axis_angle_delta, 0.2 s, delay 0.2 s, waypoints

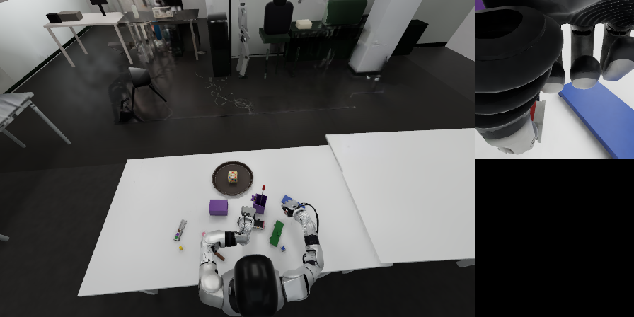R 361 -233 51, -2 3 -100, -95 -30 1, 18, tips -6 -84 130, -7 -115 130, 4 -79 86, 19 -84 84, 33 -87 74. L 329 -32 84, 3 0 -100, 97 -24 3, 54, tips -16 65 137, -17 132 134, -1 79 85, 14 83 83, 28 83 77. Camera -73 42 1062, 64 -2 -77, -6 -100 -2

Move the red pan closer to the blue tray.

right position: -0.1 -1.0 -0.6; rotation: 0.00 0.00 -1.00 11.0; gripper: 0.0; index: 0.0 0.0 0.0; middle: 0.0 0.0 0.0; ring: 0.0 0.0 0.0
left position: 0.0 0.0 0.0; rotation: -0.37 0.35 0.86 0.5; gripper: 5.7; thumb: 0.0 0.0 0.0; index: 0.0 0.0 0.0
